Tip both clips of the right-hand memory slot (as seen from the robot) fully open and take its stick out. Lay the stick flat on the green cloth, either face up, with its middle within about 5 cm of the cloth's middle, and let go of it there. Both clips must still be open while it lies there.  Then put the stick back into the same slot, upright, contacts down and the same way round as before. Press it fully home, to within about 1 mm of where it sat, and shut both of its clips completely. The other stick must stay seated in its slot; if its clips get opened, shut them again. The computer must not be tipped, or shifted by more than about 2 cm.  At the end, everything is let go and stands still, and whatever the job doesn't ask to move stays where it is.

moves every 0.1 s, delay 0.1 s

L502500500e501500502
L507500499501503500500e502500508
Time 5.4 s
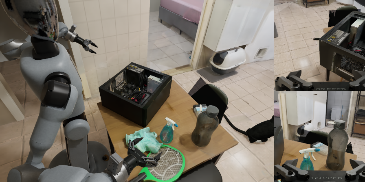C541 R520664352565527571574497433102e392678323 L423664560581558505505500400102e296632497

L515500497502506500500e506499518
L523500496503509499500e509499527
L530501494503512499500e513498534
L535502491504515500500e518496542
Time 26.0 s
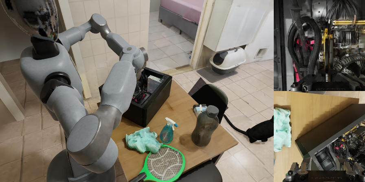C541 R496654422499591541456463582048e476596305 L494731506500600500417500555009e430605543

L500504500e504496497
L501503501
L501503501
L500502501
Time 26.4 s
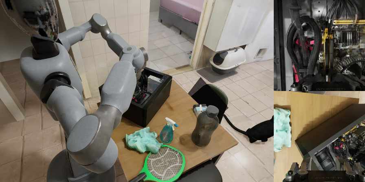C541 R496654422499591541456463582048e476596305 L495733506500600500417500555008e431604542

L499502500
hold
hold
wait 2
L499500500500500500491
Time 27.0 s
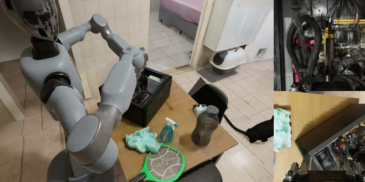C541 R496654422499591541456463582048e476596305 L495733506500600500417500555008e431604542

L499500500500500500492
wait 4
L500496499
L500494499
L500487499
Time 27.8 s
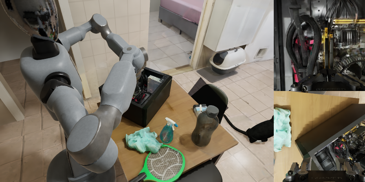C541 R496654422499591541456463582048e476596305 L494733507500600500417500555004e431604542

L500482499
L500464500
L501447500
L506437498497503495497
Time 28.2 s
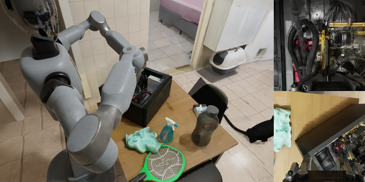C541 R496654422499591541456463582048e476596305 L493723507499600500416499555004e427599544

L504439496494505492497
L501449484491506490497
L503456469489508488497e467486513
L501473470492507491497
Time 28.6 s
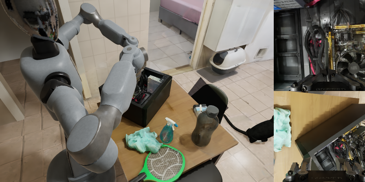C541 R496654422499591541456463582048e476596305 L495701503511599490421515560004e415590549

L500485481495504495497
L500492485497503496497
L502491487497503496497
L502491486496503496497
